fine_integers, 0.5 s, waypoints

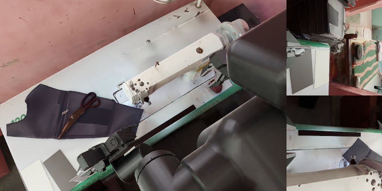R 197 -109 232, 1 47 -88, 100 -2 0, 40. L 163 440 147, -5 84 -54, 100 6 0, 10. Camera 83 240 939, 25 -15 -96, -53 -85 0
19725,-10900,23174,-19689,-19297,-4895,3988,16330,44040,14726,-15574,-16548,-8487,951

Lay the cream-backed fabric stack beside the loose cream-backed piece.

19738,-10913,23175,-19719,-19291,-4885,3967,24731,44648,7552,-15356,-16793,-8316,0
